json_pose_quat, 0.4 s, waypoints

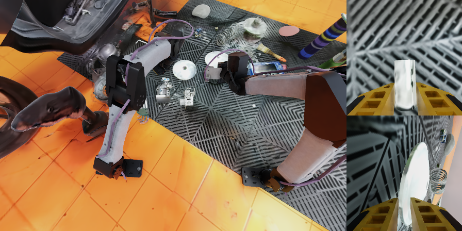R 527 -141 34, 82 12 -56, 55 9 83, 14. L 522 188 18, 32 42 -85, 80 -60 0, 24. Camera 75 64 554, 31 5 -95, 6 -100 -3
{"right": {"position": [0.527, -0.141, 0.034], "rotation": [0.309, 0.573, 0.672, 0.353], "gripper": 0.014}, "left": {"position": [0.522, 0.188, 0.018], "rotation": [0.123, -0.860, -0.430, -0.247], "gripper": 0.024}}

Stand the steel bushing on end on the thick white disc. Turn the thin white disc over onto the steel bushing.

{"right": {"position": [0.530, -0.141, 0.041], "rotation": [0.314, 0.570, 0.667, 0.363], "gripper": 0.000}, "left": {"rotation": [0.124, -0.860, -0.430, -0.246], "gripper": 0.000}}
